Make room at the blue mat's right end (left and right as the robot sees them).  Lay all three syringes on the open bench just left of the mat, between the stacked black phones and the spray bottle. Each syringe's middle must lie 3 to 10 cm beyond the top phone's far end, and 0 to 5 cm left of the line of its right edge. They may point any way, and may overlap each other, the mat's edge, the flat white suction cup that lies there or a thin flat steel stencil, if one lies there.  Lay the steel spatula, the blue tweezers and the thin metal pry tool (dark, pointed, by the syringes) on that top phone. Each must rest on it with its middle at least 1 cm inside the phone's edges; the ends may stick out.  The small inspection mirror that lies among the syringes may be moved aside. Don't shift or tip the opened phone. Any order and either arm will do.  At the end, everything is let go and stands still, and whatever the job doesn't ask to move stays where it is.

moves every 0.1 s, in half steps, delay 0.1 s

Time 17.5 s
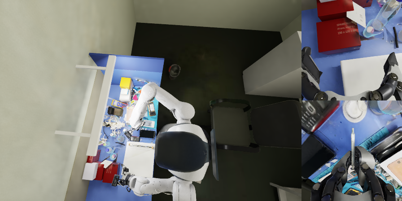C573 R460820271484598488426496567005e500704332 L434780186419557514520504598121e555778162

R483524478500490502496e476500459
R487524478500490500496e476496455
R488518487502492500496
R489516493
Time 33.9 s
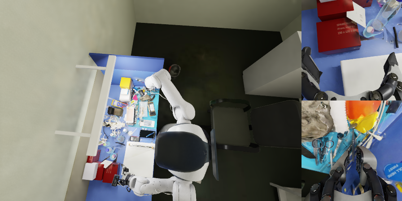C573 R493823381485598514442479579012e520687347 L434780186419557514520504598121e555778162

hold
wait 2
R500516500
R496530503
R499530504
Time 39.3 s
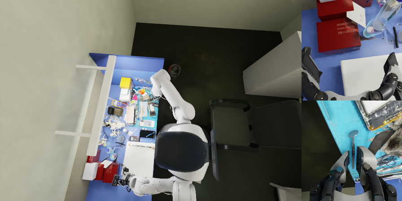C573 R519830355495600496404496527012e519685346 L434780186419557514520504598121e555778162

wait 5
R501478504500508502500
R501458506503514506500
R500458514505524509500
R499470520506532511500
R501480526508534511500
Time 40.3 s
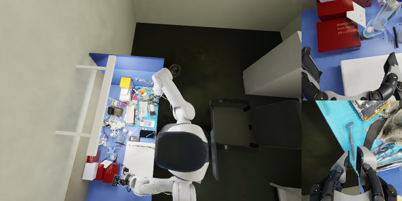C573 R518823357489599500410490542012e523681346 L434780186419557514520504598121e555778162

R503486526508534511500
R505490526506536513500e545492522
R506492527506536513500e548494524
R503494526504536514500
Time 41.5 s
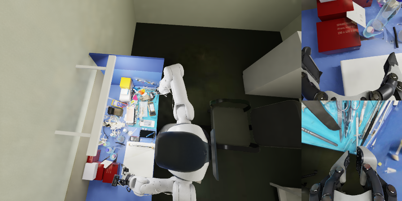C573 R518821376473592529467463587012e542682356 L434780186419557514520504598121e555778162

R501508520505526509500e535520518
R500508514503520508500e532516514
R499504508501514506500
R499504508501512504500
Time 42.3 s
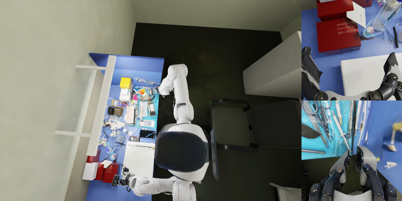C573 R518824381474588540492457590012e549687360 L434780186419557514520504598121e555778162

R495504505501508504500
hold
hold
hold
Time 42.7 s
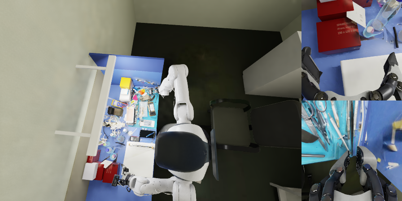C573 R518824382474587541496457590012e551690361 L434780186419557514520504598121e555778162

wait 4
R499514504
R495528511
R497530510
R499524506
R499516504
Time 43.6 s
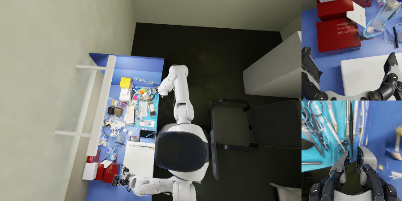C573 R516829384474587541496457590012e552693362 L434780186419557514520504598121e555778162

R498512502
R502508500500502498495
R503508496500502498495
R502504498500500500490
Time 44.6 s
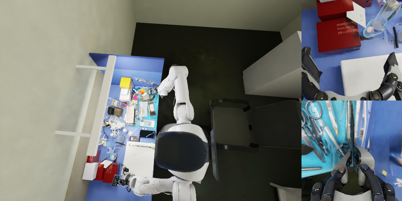C573 R516830384475588541497457590003e552694362 L434780186419557514520504598121e555778162

R497458492
R494456485
R494472489
R497488496
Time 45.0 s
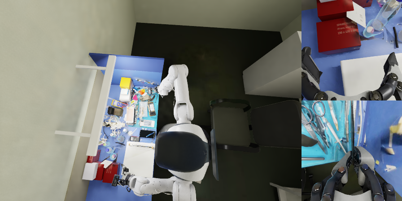C573 R516823382475588541497457590003e550688361 L434780186419557514520504598121e555778162

hold
hold
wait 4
R493484477498496500497
R484468454494492499497
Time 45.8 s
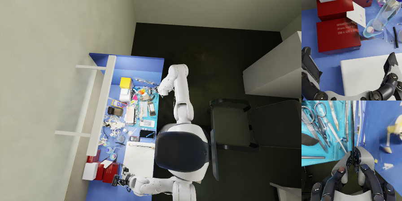C573 R516822381474588541496457590003e550686360 L434780186419557514520504598121e555778162

R478468438492490499497
R478472438494492499497
R479480432494492499497
R477482430494492499497
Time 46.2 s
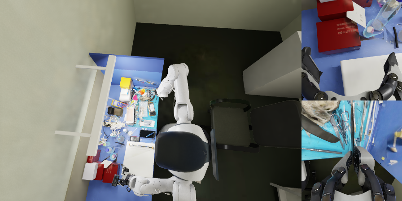C573 R512816368473590535490462592003e548681357 L434780186419557514520504598121e555778162

R478486428494492499497
R478488428494490499497
R478490426492490499497
R480492428492490499497e507510505
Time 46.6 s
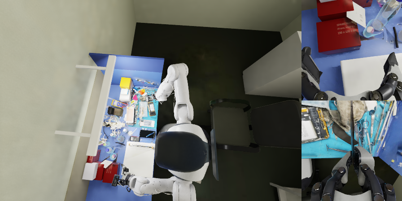C573 R508814354472592529485466593003e548680357 L434780186419557514520504598120e555778162

R480494428494492497497e507516509
R478496424492492499497
R478496422490490501497
R484498425492492499497
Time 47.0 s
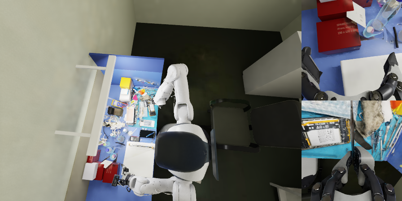C573 R504812340471593523479470593003e547682358 L434780186419557514520504598120e555778162

R482500426492492497497
R482500422492492497497
R482500424492492499497
R483502421492490499497
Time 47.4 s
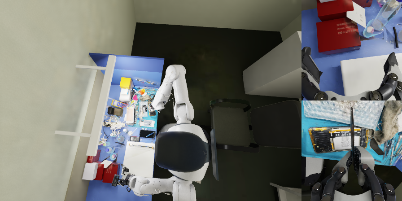C573 R500812326472594518474474593003e545688359 L434780186419557514520504598120e555778162

R486504425492490497497
R486504423492492497497e474546505
R486504425492492497497e466544501
R486506423490492497497
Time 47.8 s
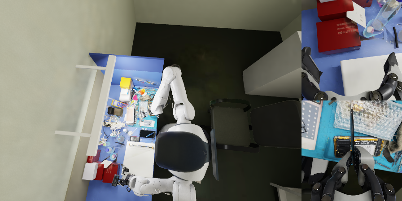C573 R497812312471595511468479593003e538695359 L434780186419557514520504598120e555778162

R486506427492492497497
R484506427494490497497
R484508427494490497497
R482508428494490499497
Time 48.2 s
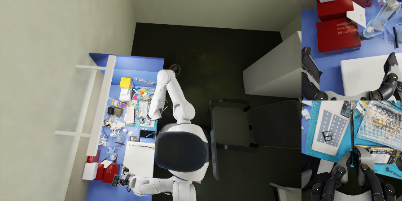C573 R494812297473596505463485592003e528700356 L434780186419557514520504598120e555778162

R484510427494490499497
R484510427494490499497
R484512427494490499497
R482514428494490499497
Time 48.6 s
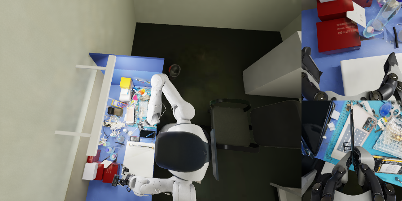C573 R491814283473596499457489590003e517704349 L434780186419557514520504598120e555778162

R485516429494492497497
R485516435494492499497e447506449
R490512455496494499497e458492455
R494516469498494500497
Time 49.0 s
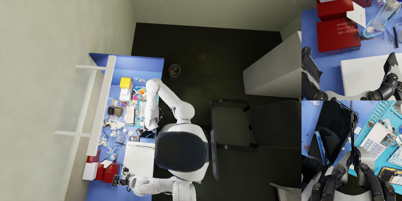C573 R489817271475597494453494588003e508706342 L434780186419557514520504598120e555778162

R490518471498496500497
R496520472498496498497e471498464
R497512478e475486465
R495512493
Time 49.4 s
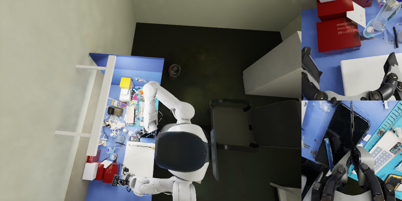C573 R488820266476597492451495587003e503707336 L434780186419557514520504598120e555778162

R496514497
R500518498
R502516498e484486474
R500514498e482478468
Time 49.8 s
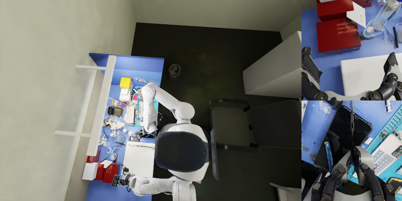C573 R488822265476597491451496587003e501706333 L434780186419557514520504598120e555778162

R496510503
R496510501
R498510500
R500506500498500500514e492488483
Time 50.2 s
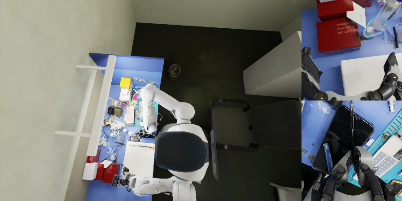C573 R487824265475597492451495587003e499704329 L434780186419557514520504598120e555778162

R500504500498500500510e494484485
R498500502500498500507
hold
hold
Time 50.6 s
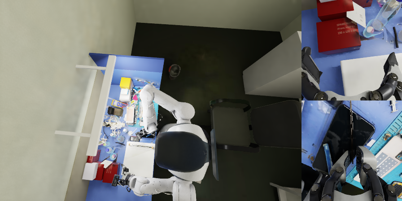C573 R487824265476597491450496587012e498702328 L434780186419557514520504598120e555778162

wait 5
R502478514
R505456526502500500500
R510458545504502499500
R514472561504502497500
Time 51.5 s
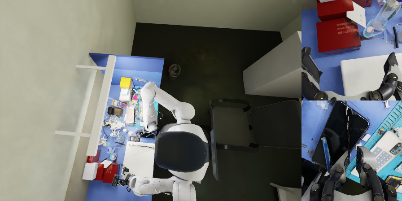C573 R488819270476597492450495587012e501697331 L434780186419557514520504598120e555778162

R519484570504504497500
R520486572504504497500
R521490570504504497500e536464529
R520490572506504497500
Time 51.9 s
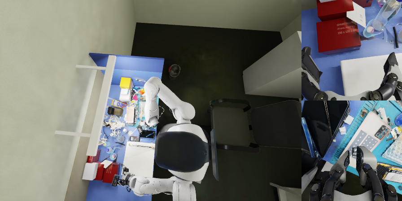C573 R492816284478597495451494587012e508690337 L434780186419557514520504598120e555778162

R519492570
R519492570504502497500
R520494572504504497500
R517494570504504497500e546480530
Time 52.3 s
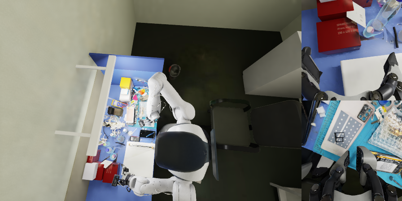C573 R496815298480598498452492587012e516684342 L434780186419557514520504598120e555778162

R520496572506504497500e546482528
R519496570504504497500
R521498568504504497500
R520498572504504497500
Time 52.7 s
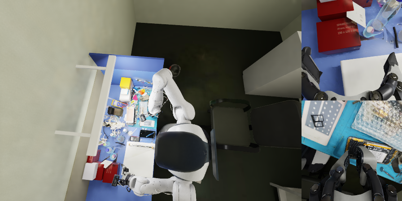C573 R500815312482598501453491588012e523679346 L434780186419557514520504598120e555778162

R518498572504504497500
R516500575506504499500
R516500573506504499500e532490512
R517500570504504497500e532492514
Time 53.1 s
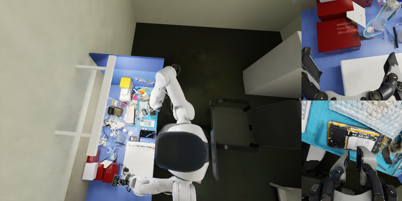C573 R504815326484599504454489588012e528676347 L434780186419557514520504598120e555778162

R515502571504504497500
R516502573506504497500
R518504572
R518504572504502499500
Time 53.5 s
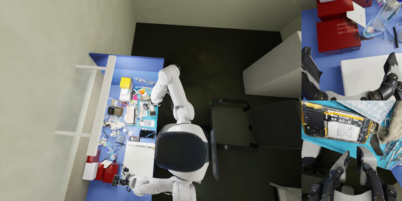C573 R508815339486599506455488588012e532674348 L434780186419557514520504598120e555778162

R518504574506502497500
R518504572506502497500e520504513
R516506573506504497500e522508517
R517510568504504497500
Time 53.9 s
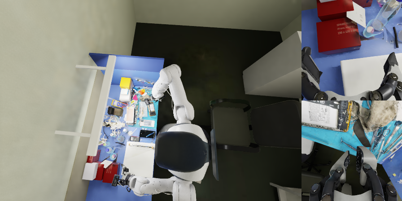C573 R512816354488599510456486589012e535675349 L434780186419557514520504598120e555778162

R517512570504502499500
R519514570504504497500
R516510542
R511510537
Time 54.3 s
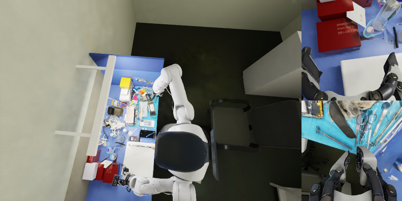C573 R514818366490599513457484589012e536677352 L434780186419557514520504598120e555778162

R511514537502500500500
R514514543
R509510521e511512511
R508510517502502498500e511514511
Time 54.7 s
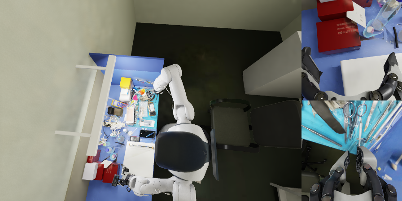C573 R516820373490599514457483589012e537679353 L434780186419557514520504598120e555778162

R504512516
R502514516
R504512512
R503510510
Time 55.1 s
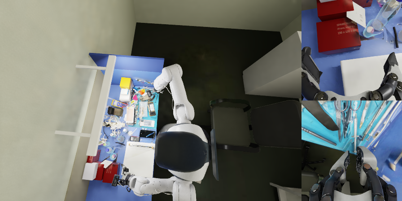C573 R517822376491599515457483589012e538681355 L434780186419557514520504598120e555778162

R501510508500500500500
R501510508
R501508508
R503508508500502498500
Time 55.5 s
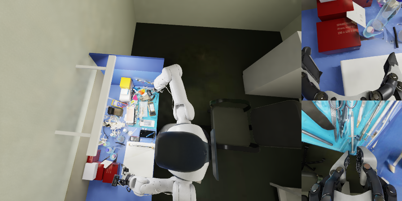C573 R518823378491598515457483589012e538683356 L434780186419557514520504598120e555778162

R500506502
hold
hold
hold
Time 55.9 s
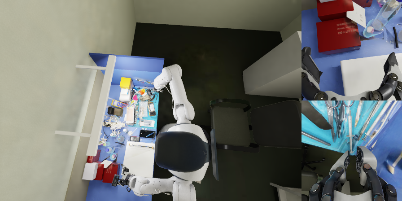C573 R518824379492599515458483589012e538685356 L434780186419557514520504598120e555778162

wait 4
R502514498498500498500
R502530498495500495500
R502530500497500494500
R500524502
R500516500
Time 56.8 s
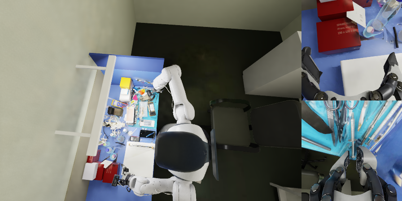C573 R518829379495599513458486590012e538688358 L434780186419557514520504598120e555778162

R500512500
R500506500500500500495
R500502502500500500495
R500500502500500500490
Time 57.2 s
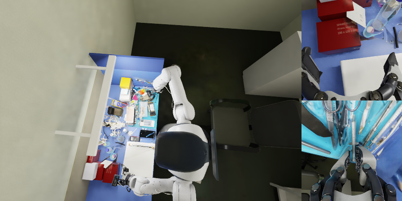C573 R518831379495599513458486590006e538690358 L434780186419557514520504598120e555778162

R500500500500500500494
hold
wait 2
R500486498
R500472498
